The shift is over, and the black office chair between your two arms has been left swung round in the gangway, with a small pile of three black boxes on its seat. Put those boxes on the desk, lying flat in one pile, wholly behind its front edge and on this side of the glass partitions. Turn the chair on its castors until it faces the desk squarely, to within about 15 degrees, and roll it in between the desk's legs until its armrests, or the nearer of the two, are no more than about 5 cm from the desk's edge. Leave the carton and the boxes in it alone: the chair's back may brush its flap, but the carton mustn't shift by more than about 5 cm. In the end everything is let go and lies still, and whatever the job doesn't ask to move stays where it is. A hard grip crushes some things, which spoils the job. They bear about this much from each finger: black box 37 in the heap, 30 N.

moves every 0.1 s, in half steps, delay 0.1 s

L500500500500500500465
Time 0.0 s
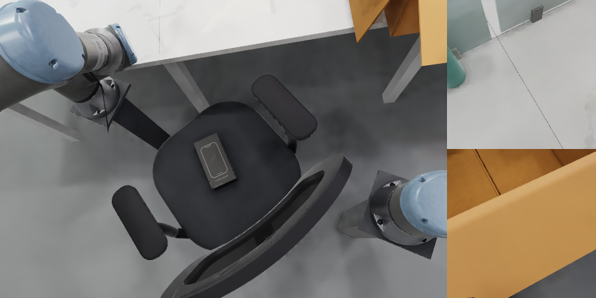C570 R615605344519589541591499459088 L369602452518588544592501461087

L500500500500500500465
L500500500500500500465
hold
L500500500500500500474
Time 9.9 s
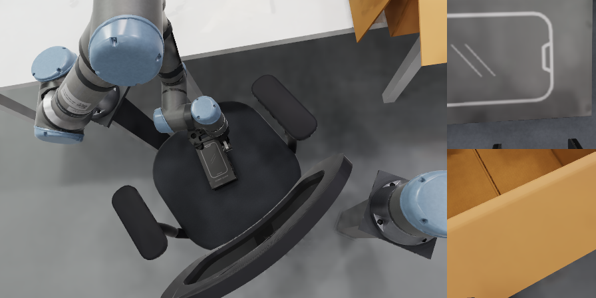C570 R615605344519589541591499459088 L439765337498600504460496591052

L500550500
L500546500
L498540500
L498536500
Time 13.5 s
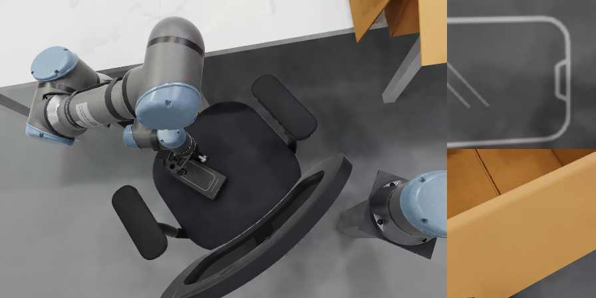C570 R615605344519589541591499459088 L408776323497600502412496547052

L492490500
L500480508
L503448514
L508418517
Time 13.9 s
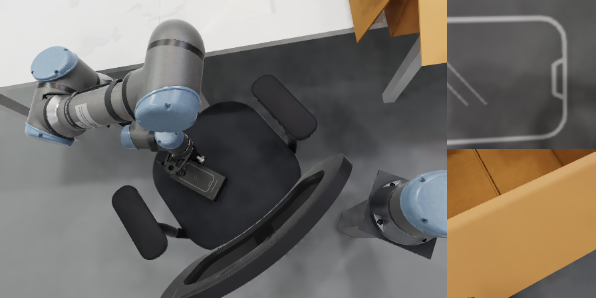C570 R615605344519589541591499459088 L408775323496600502411496545052

L516392509500508500500
L524374499500516500500
L542380484500530500500
L556388475500540500500
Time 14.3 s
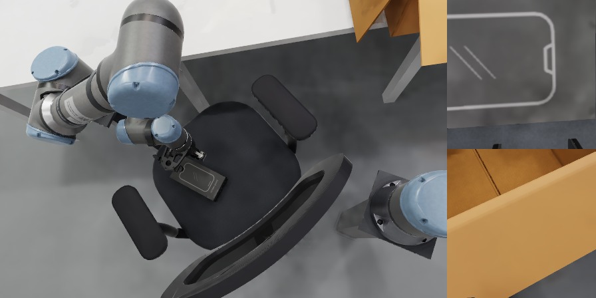C570 R615605344519589541591499459088 L410762323496600502413496549052

L546420477500534500500
L535446482500526500500
L522470489500516500500
L511484493500508500500
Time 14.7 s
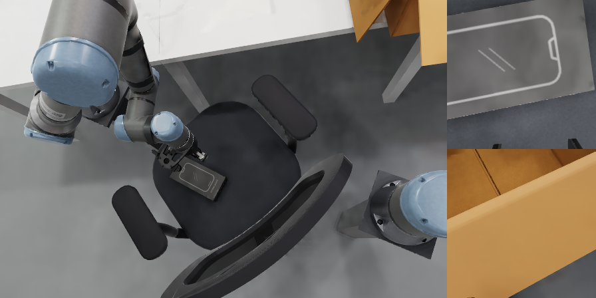C570 R615605344519589541591499459088 L415754321497600502420496559052

L505492497
L502496498
hold
hold
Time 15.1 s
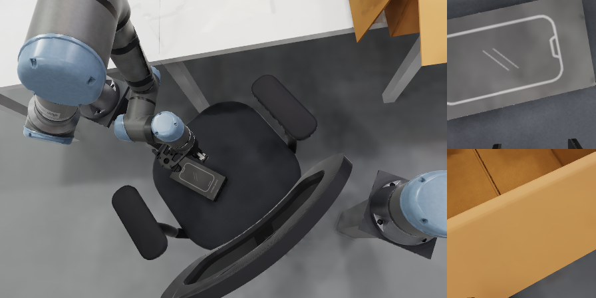C570 R615605344519589541591499459088 L416752320497600502421496561052

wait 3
L502502500500502500500
L507504494500510500500
L515508486500524500500
L525512476498538500500
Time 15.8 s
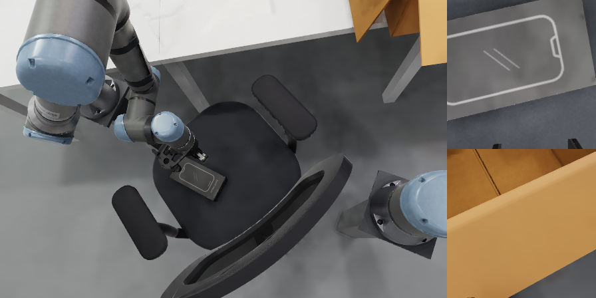C570 R615605344519589541591499459088 L417752320497600502422496563052

L535516465498554500500
L545520453498570500500
L552522441496582501500
L558524431496592501500
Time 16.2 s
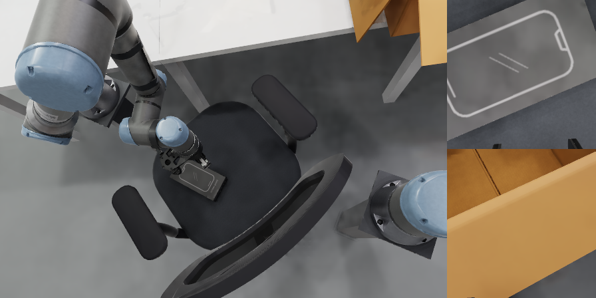C570 R615605344519589541591499459088 L421754316498600502440497580052

L561524424496600501500
L563524416496604499500
L562522412496606499500
L559520408498606498500
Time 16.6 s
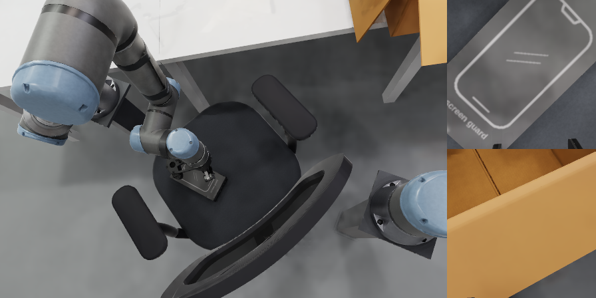C570 R615605344519589541591499459088 L429757307498600501477498597052

L553518408498604498500
L547516411498598498500
L542514416498590500500
L534512426498578500500
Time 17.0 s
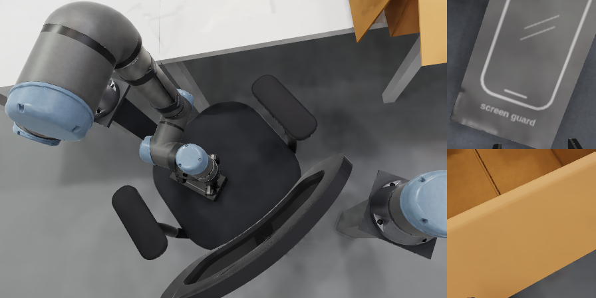C570 R615605344519589541591499459088 L435759297500600501515499599052

L527508438498564500500
L520506454498546500500
L512504471500530500500
L506502482500516500500
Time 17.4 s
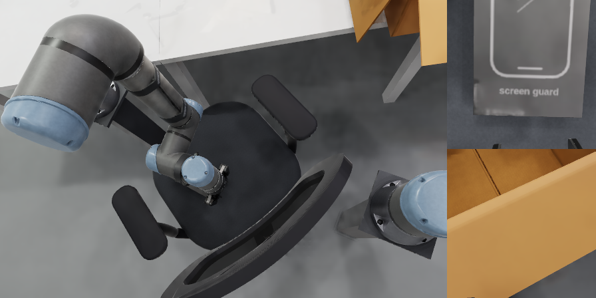C570 R615605344519589541591499459088 L439760289500600500543500590052

L502502491500508500500
L501502496
hold
hold
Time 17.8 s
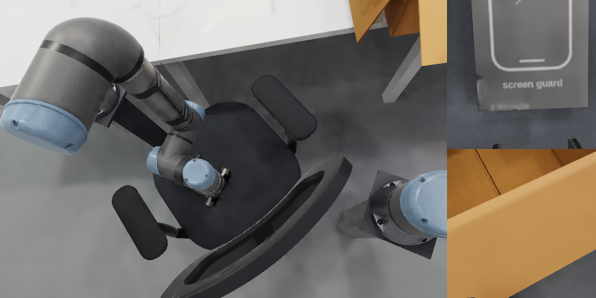C570 R615605344519589541591499459088 L439760288500600500546500589052

hold
L500512500
L498524502
L498534502500500502500
L498542502
L500538502501500504500
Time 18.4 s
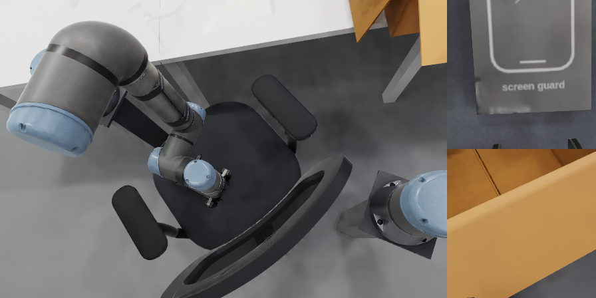C570 R615605344519589541591499459088 L439763288499600500546500589052

L500540502
L500542502
L498544502503500503500
L499546504
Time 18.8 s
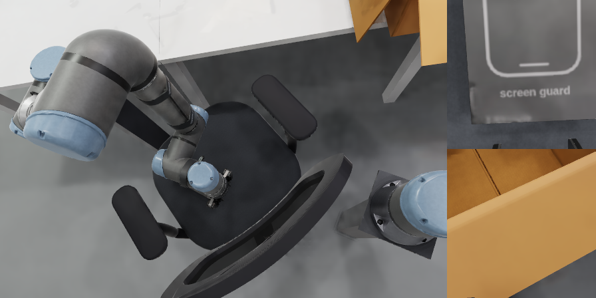C570 R615605344519589541591499459088 L439768288498600501547500588052

L501540504
L498536502
L498532502
L497526503
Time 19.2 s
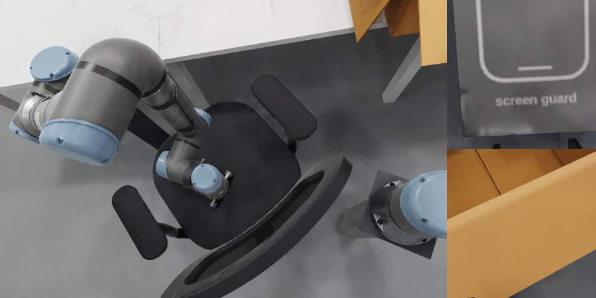C570 R615605344519589541591499459088 L438773289497600502547500588052

L497524503
L491516506
L487512507
L479508515500498500500
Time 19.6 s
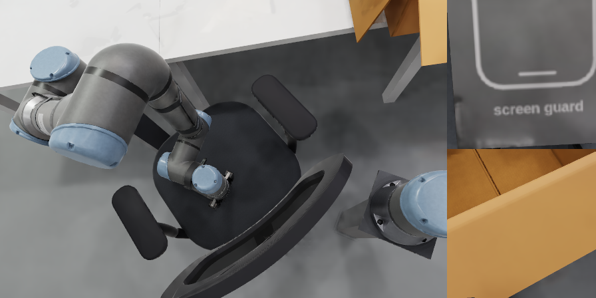C570 R615605344519589541591499459088 L438776289497600502547500588052

L470504521500494500500
L465502527500492500500
L462500529500492500500
L460500530500490502500
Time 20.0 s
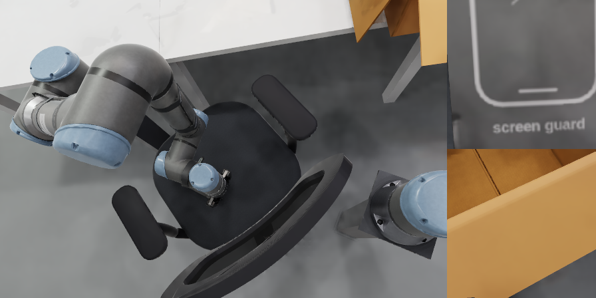C570 R615605344519589541591499459088 L435776291497600502545500589052

L458500530500490502500
L463500527500492500500
L463500527500490500500
L463500527500490500500
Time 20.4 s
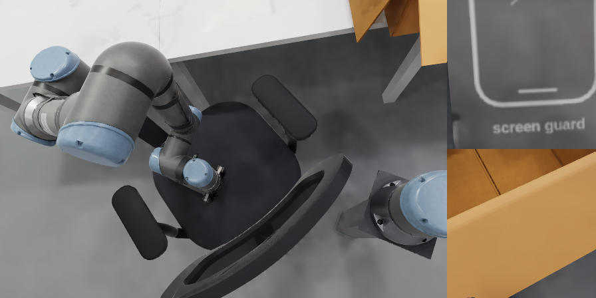C570 R615605344519589541591499459088 L430776294497600502542500591052

L461500527500490500500
L459500528500490500500
L457500528500488500500
L461500527500490500500
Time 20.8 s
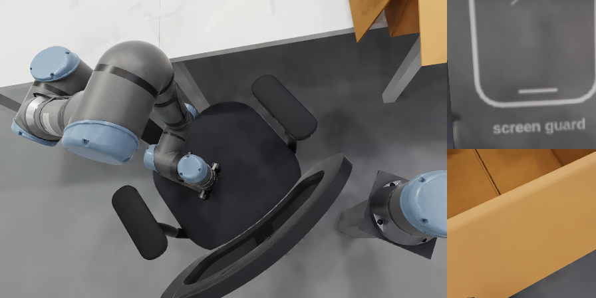C570 R615605344519589541591499459088 L426776297497600502539500592052

L461500525500490500500
L459500526500490500500
L459498526500490500500
L457498526500488500500
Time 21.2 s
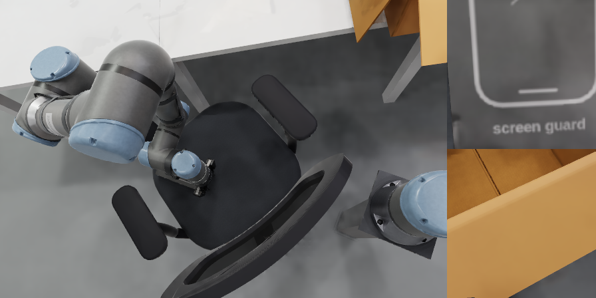C570 R615605344519589541591499459088 L421776301497600501535500594052

L455498527500488502500
L460498524500488502500
L458500524500490502500
L458500522500490500500
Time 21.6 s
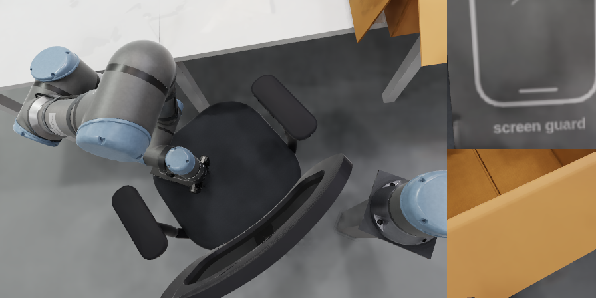C570 R615605344519589541591499459088 L416776303497600501530500595052

L456500522500490500500
L454500523500488500500
L454498523500488500500
L458498522498490500500
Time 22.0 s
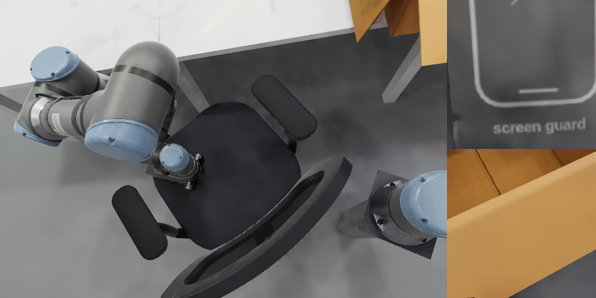C570 R615605344519589541591499459088 L411776306497600501527500596052

L458498522498490500500
L457498520498490500500
L455498521500488500500
L454500521500488500500
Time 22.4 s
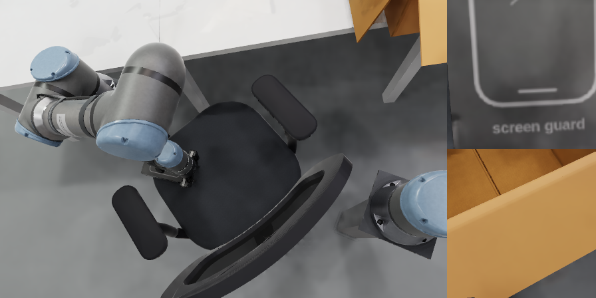C570 R615605344519589541591499459088 L406776309497600501523500597052

L454500521500488500500
L457500518500490500500
L468498513500492500500
L478498509
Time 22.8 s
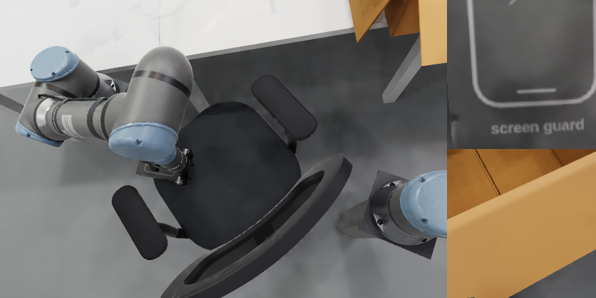C570 R615605344519589541591499459088 L401776311497600501518500598052

L495488505
L506478501
L510454500
L512432499
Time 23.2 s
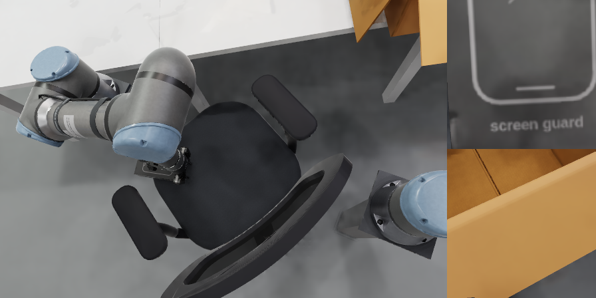C570 R615605344519589541591499459088 L400776311497600501517500598052

L504396499502500500500
L498368500503502497500
L468354505512508489518
L442350507520514481517
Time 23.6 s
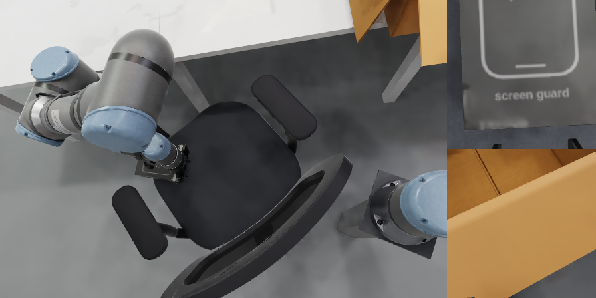C570 R615605344519589541591499459088 L401765311497600501518499598052

L414356511529520473518
L396362514534524468518
L387366516537528465509
L383368517539530462500
